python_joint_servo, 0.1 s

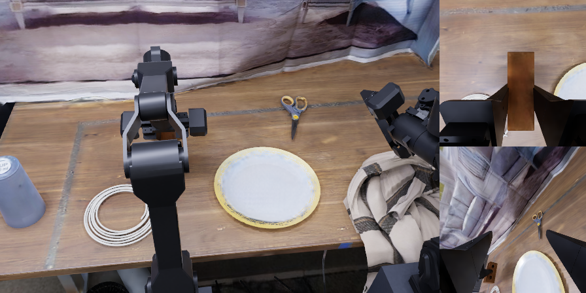R joints 7 40 24 5 -8 54, 299 -188 240, 95 25 -17, 1 -58 -81, 85. L joints 0 98 77 -49 1 3, 388 249 118, 33 -1 -94, -5 -100 0, 23. Camera -317 214 768, 71 -9 -70, -12 -99 0
right.servo_j([0.127, 0.695, 0.428, 0.094, -0.131, 0.948])
right.gripper.move(0.085)
left.servo_j([0.007, 1.718, 1.339, -0.853, 0.019, 0.053])
left.gripper.move(0.023)

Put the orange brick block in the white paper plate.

right.servo_j([0.123, 0.694, 0.424, 0.098, -0.139, 0.944])
right.gripper.move(0.086)
left.servo_j([-0.017, 1.719, 1.332, -0.845, 0.023, 0.068])
left.gripper.move(0.000)
